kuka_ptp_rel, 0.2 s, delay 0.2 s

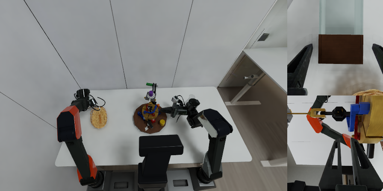R joints 13 115 -40 -77 72 90, 335 -95 148, 9 100 0, 0 0 -100, 14. L joints 9 117 -83 19 13 -17, 463 445 53, 52 30 -80, 50 -87 0, 81. Camera -75 21 831, 62 0 -79, -3 -100 -2

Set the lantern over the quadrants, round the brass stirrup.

R: GRIP(14.3)
L: PTP_REL {A1 0.48, A2 1.49, A3 -0.30, A4 -1.08, A5 -0.41, A6 0.63}
L: GRIP(80.6)
